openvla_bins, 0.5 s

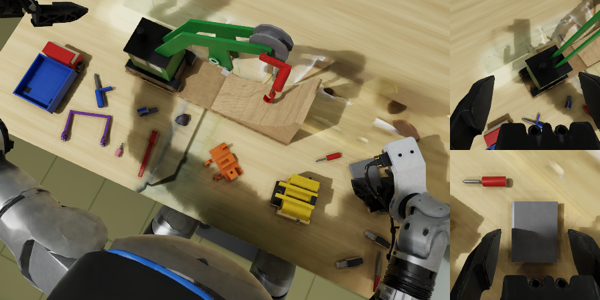R 283 53 679, -16 -32 93, 96 -25 8, 68. L -230 -231 507, 66 -31 68, 60 77 -23, 84. Camera 712, 0 -21 -98

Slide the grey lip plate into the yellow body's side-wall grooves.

128 130 140 128 128 128 205 128 128 128 128 128 128 255
